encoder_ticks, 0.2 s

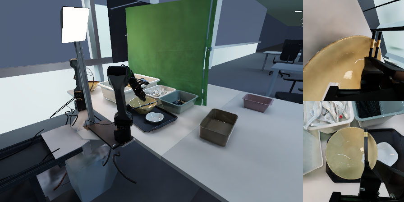R joints 42 76 -50 -28 54 67, 263 -172 150, 46 -7 -88, -16 -99 0, 27. L joints 67 118 -90 -16 43 -60, 234 745 91, 32 36 -88, 60 64 48, 6. Camera -410 -908 572, 66 63 -40, 70 -72 1
2522,2918,1476,1725,2661,2814,27,2814,3389,1019,1867,2535,1369,6

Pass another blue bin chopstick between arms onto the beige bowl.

2524,2922,1477,1723,2660,2817,28,2814,3389,1019,1866,2535,1370,0
